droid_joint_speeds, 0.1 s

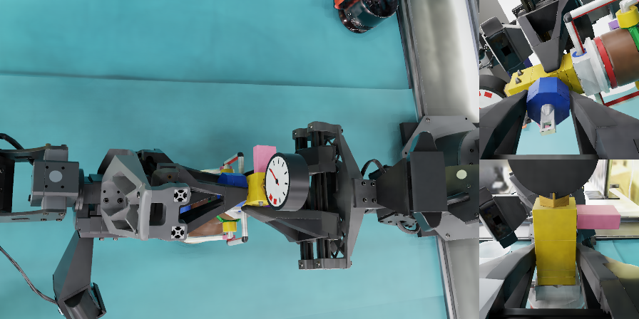R joints 10 3 52 18 -62 -11, -43 -19 212, 7 99 10, 100 -7 1, 26. L joints -6 -3 49 -5 -47 118, -44 12 221, -6 -100 -2, 41 0 -91, 29. Camera -114 199 696, 19 -38 -90, -9 -92 37

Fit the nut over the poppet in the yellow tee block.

[-0.04, -0.02, 0.01, -0.04, 0.03, 0.12, 1.00, 0.06, 0.00, 0.04, 0.16, -0.01, 0.08, 0.35]
